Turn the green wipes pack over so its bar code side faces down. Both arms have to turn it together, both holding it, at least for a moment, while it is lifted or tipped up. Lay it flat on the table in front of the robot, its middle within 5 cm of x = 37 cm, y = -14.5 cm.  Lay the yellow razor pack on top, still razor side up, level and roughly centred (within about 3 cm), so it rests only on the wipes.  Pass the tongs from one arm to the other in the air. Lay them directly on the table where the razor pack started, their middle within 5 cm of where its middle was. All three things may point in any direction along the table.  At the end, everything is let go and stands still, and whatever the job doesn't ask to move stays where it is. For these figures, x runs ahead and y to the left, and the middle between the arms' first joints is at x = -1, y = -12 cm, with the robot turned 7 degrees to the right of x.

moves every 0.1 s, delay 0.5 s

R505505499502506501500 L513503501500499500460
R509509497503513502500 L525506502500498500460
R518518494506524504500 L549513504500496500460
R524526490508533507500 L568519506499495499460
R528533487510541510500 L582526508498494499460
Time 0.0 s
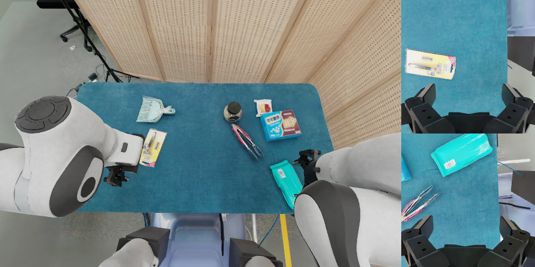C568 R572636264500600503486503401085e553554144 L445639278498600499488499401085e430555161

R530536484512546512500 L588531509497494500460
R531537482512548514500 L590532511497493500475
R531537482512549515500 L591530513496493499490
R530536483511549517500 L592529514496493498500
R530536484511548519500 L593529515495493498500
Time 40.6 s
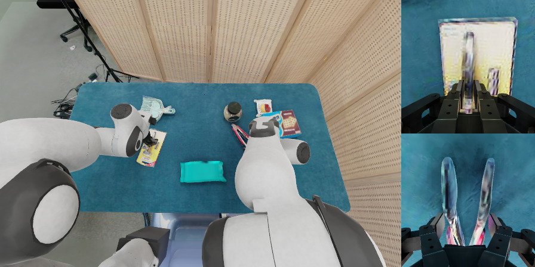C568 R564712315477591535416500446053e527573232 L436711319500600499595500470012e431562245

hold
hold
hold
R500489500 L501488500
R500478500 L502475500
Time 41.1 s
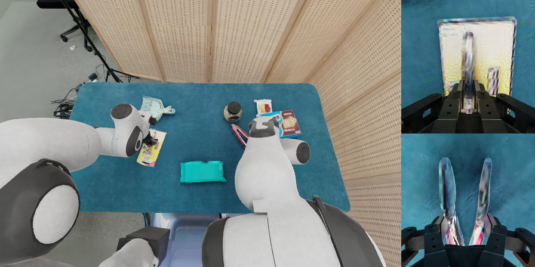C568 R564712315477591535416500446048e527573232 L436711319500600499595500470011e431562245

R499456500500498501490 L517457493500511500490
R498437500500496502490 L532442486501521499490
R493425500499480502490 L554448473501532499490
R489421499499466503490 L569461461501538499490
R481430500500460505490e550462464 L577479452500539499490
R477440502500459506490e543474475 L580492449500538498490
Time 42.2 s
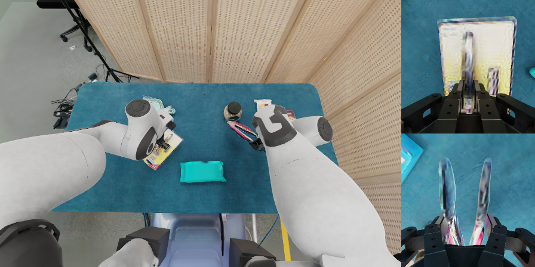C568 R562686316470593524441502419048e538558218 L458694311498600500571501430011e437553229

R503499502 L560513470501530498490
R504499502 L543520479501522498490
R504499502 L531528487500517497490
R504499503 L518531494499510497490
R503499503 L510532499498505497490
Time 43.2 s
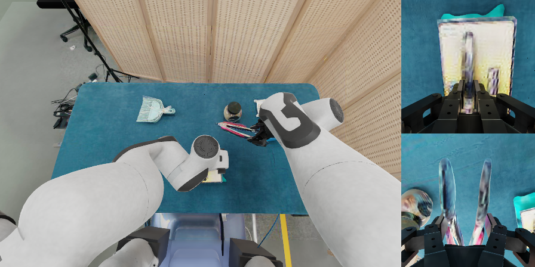C568 R556676317460590516465501406048e545555215 L503699285497600501498501400011e449553226

R501502500 L508506504
L506506503
L504506502
L502504501
L501502501
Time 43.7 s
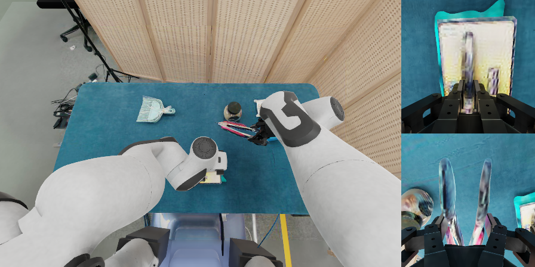C568 R556676318460590515465501406048e545555215 L502702285498600500497500400011e449554230

hold
hold
hold
hold
L500499499500500500521
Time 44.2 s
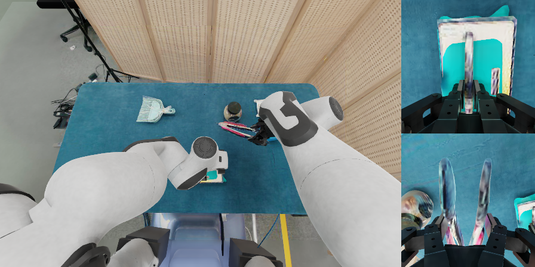C568 R556677318461591515466501406048e544555216 L504704286500600500498500400011e450555232

L500499499500500500521
L500499499500500500521
L500499499500500500509
hold
hold
hold
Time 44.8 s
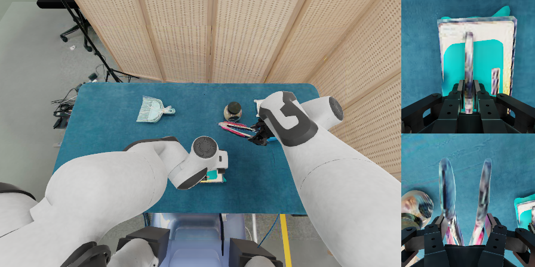C568 R556677318461591515466501406048e544555216 L504704286500600500498500400017e450556233

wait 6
L499487499
L499476500
L493455509499503498540
L485438518498506495540
R486500500 L474426532497509491540
R473500500 L466422541497511489530
R448500500 L463425546497513486517
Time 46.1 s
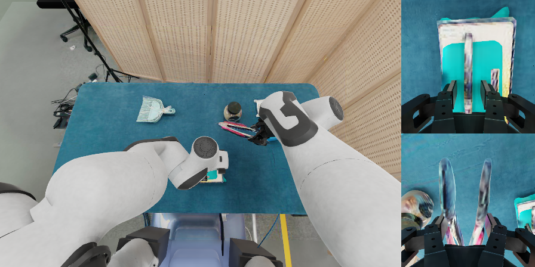C568 R556677318461591515466501406048e544555215 L505703285500600500499500400032e449555231

R430500501 L465430548497514484500
R415499501 L464445554497515482500
R409499500 L464457560497515481500
R414498499 L466475561496513481500
R421498500e489501494 L470490562496512482500
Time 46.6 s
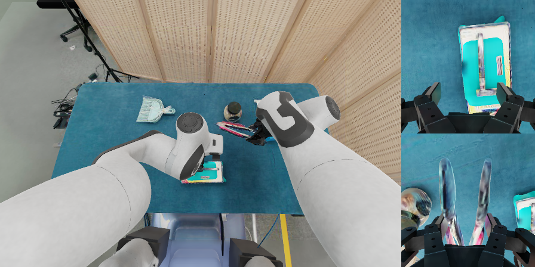C568 R552677318460591514466500406048e543555215 L501682295511599495490496401074e446550219

R441497503e492502498 L480501552496510484500
R458496505 L489507542496508487500
R480496507 L499506526497506490500
R494496508 L505502514498504493500
R500498507 L506497506499503494500
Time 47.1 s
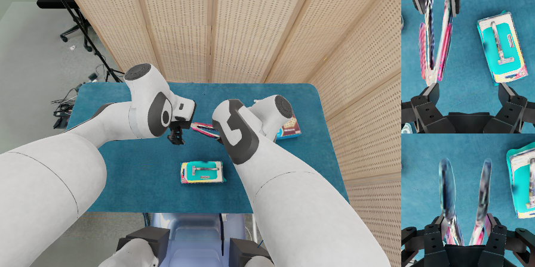C568 R520678318461591513466499406048e536556212 L485662316528596491474498404076e441549218

R501498507 L505494502499503495500
R501498506 L505494500499502496500
R501498506 L504495500499502496500
R500499505 L502497501500502497500
R499499504 L501498501
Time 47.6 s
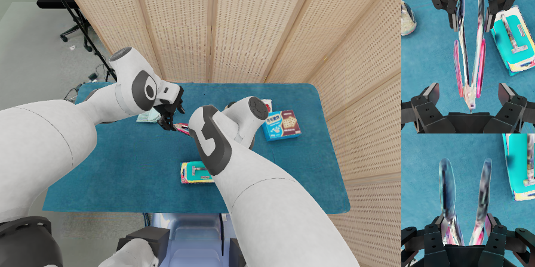C568 R506677317461591513466499406048e533556211 L480665328536592486467498405076e436553231

R499500502
hold
L499501501
hold
hold
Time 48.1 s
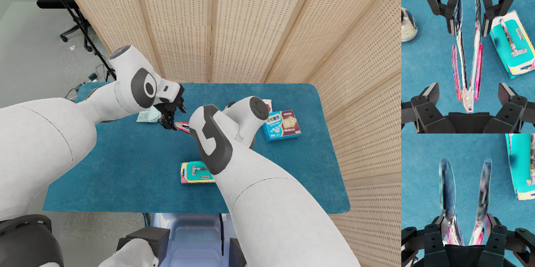C568 R506677318461591515465500406048e533556211 L481663328538591485465499406076e436554232

hold
hold
hold
hold
hold
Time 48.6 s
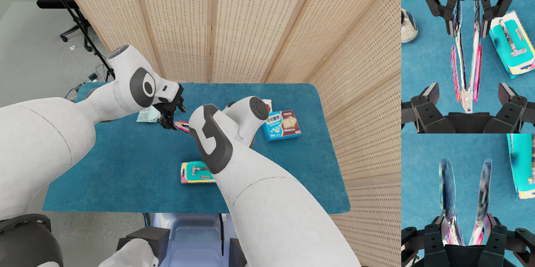C568 R506677319460591515465500406048e533556211 L481663328539591485465499406076e436554232

hold
L504511498500499500500
L509522497
L513530496500498500500
L516536495
L516534495
L514530494
L509519496
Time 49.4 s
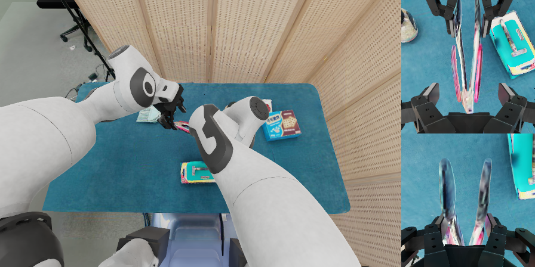C568 R506677319460590515465501406048e533556211 L481664328539591484465499406076e436554233

L505510497
L502503498
L500500498502498501500
L500500498502498501500
L500500497
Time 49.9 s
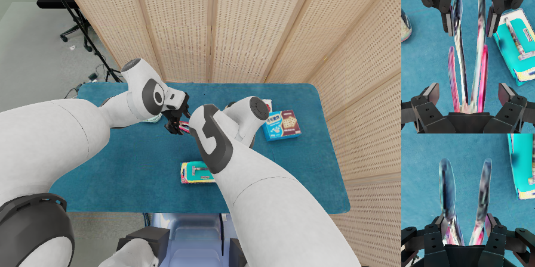C568 R506677319460590515465501406048e533556211 L486675327540590483465498406076e436557238

L500500496
L500498496
L499497497
L499496498
L498497499
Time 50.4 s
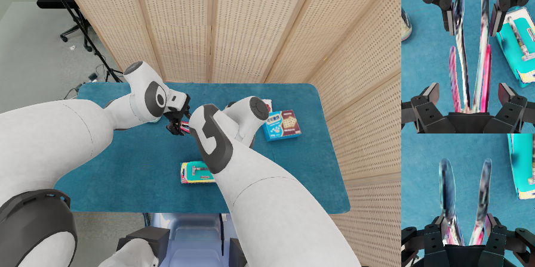C568 R506677319460590515465501406048e533556211 L487677327540590484466499406076e436557239

L499498499
hold
hold
hold
hold
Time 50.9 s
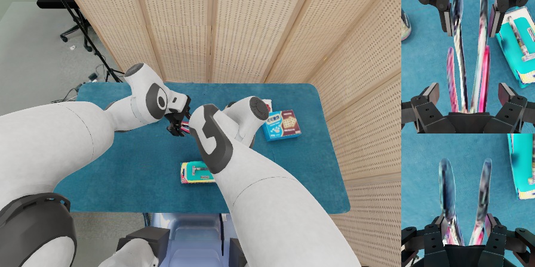C568 R506677319460590515465501406048e533556211 L487677327540591485467499406076e437557238

hold
L500501501500500500460
L500501501500500500460
L500501501500500500460
L500501501500500500460
L500501500499501500460
L500501500499501500460
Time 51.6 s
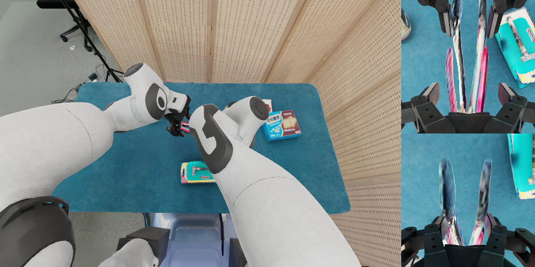C568 R506677319460591515465501406048e533556211 L487676326539591486467499406075e437556237

L500501500499501500460
hold
hold
hold
hold
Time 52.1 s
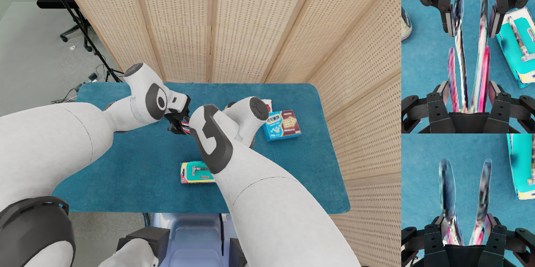C568 R506677318460591515466500406048e533556211 L487676326540591486467500405051e437556237

R500499501500500500532
R500499501500500500532
R500499501500500500532
R499499501500500500523 L500501502
R498500500499500500510 L500500505
R497500500 L500500505
R497500499 L500499504
R498501499 L499500502
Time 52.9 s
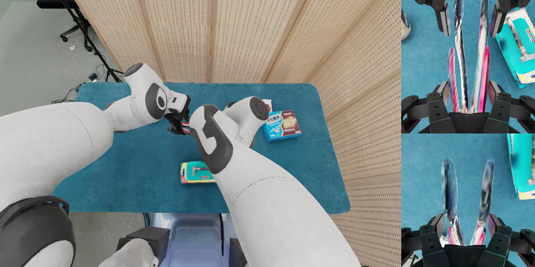C568 R506677319460591515465501406063e533556211 L487676326540591485467498406051e437556237

R498501498
R498501498
R498501499
hold
R505489498
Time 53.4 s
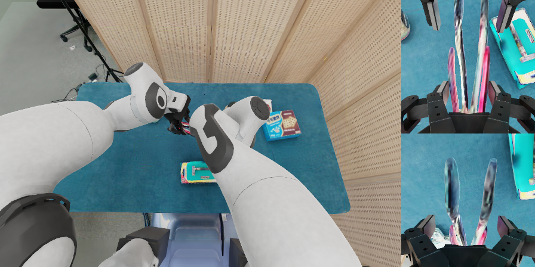C568 R506676319460590516465501406080e533556211 L487676326540590484467498406051e437557238

R512478496
R530462489 L487504498
R545448480 L475507496501499500490
R558449470500499503500 L451512493
R564456460500499506500 L431516489500497500490
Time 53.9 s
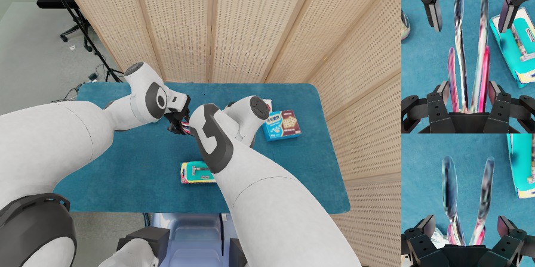C568 R506676319460590515465500406080e534556211 L487676326539591484467498406051e437557238

R552471458500498507500 L416518486500497500490
R537482461499498507500 L410517483500496500490
R517490471500497506500 L411517482500496500490
R505495480500498504500 L414518481500496499490
R499499486 L426525482
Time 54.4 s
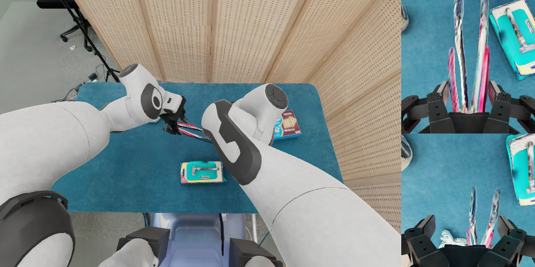C568 R520665319467593516464503407080e544552206 L479679327539591485467499406051e435557238

R498501489 L436533484499498499490
R499501490 L452544487
R499500491 L464553492499498499490
R498499492 L479549495
R498497494 L488541498
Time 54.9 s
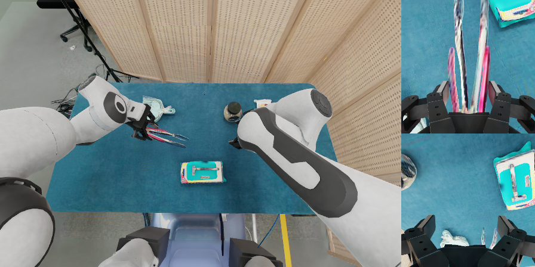C568 R533658311461591516463500407080e564548196 L445688324539591488471499404051e427558238

R499496497 L495530501
R500497499 L498521504
L498510504
R502501501 L499503504
R502502502 L499499504
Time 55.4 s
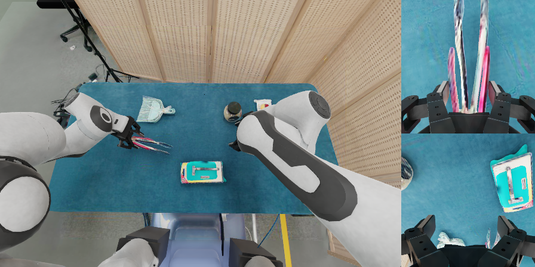C568 R533659309461591514465500406080e565548196 L427704319539591487473498404051e420563244

R502502502 L499497503
R502502502 L499498502
R502502502 L499498501
R502502502
R501502502
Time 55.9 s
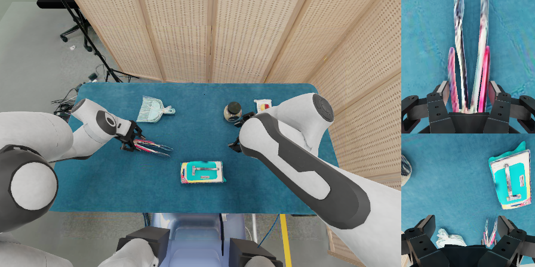C568 R532658308460590515465500406080e567548194 L426712319539591487473498404051e417567249

R501502502 L502499500
R501502501 L504499500
R501502501 L504499500
R501502501 L503499500
R501502501
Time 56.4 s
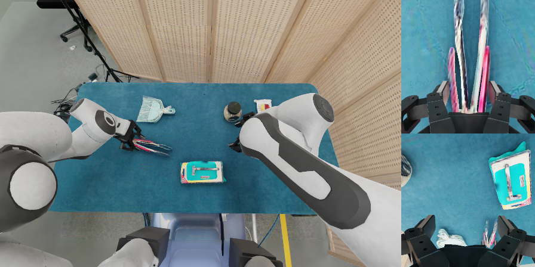C568 R532658308460590515465500406080e567548194 L425711320539591488473498404051e417567249

R501502501
R501501502
R500501502 L500500500500500500525
L500500500500500500525
R500499502 L500500500500500500525
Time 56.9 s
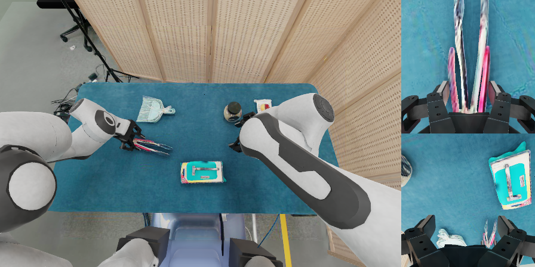C568 R532658308460590515465500406080e567548194 L426711320540591488473499404051e417567249

R499498502 L500500500500500500518
R499498502 L500500500500500501505
R499498501
hold
hold
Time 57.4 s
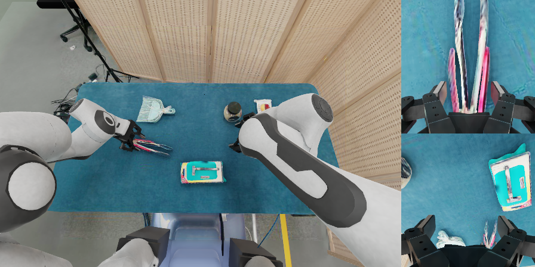C568 R533659308460591515465500406080e567548195 L426711320541591488474499404064e417567249

hold
hold
hold
hold
L497488501
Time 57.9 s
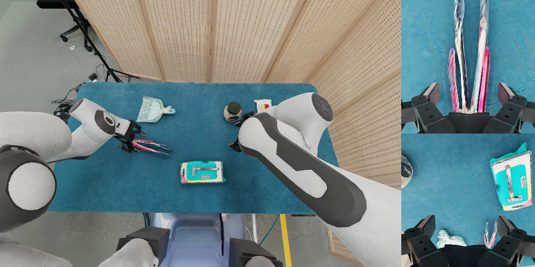C568 R533658309461591515465500406080e566548195 L426711320541591488474499404075e417567248

L494475502
L488452503
L482431502
L478419500
L475416497
L479433494
L483451493
L489475492498500502500
L493491492497500502500
L494500492497500501500
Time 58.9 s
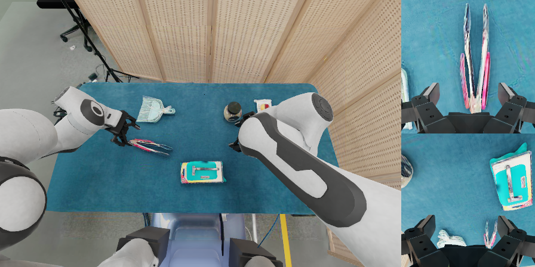C568 R533658309461591515465500406080e566548195 L423693324542590489473501404075e419561242

L495502492497500501500
L494502493497500502500
L494502493497500502500
L495502494
L497501496
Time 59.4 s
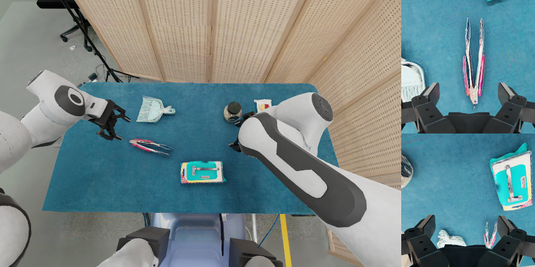C568 R533658309461591515465500406080e566548195 L419677324541591490474502404075e422556233

L498501498
hold
hold
hold
hold
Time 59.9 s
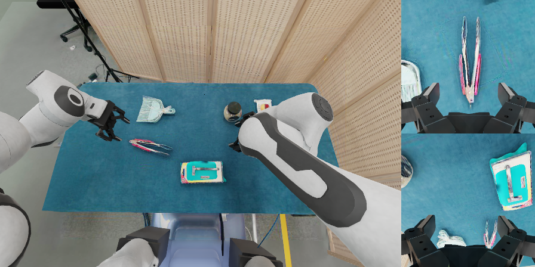C568 R533659309460591515465500406080e566548195 L418678323540591488473500404075e422556233

hold
hold
hold
hold
hold
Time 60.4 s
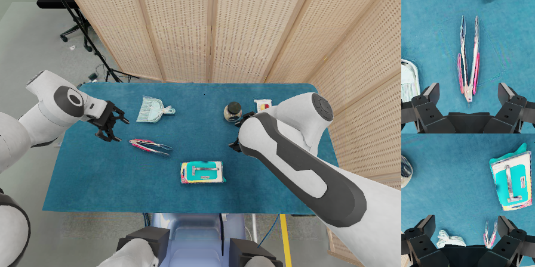C568 R533659309460591515465500406080e566548195 L418678322540591488474499404075e421556233

hold
hold
hold
hold
hold
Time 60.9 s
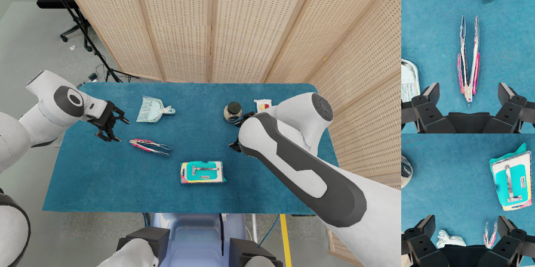C568 R533659309460591515465500406080e566548195 L418678322540591488474499404075e421556233

done
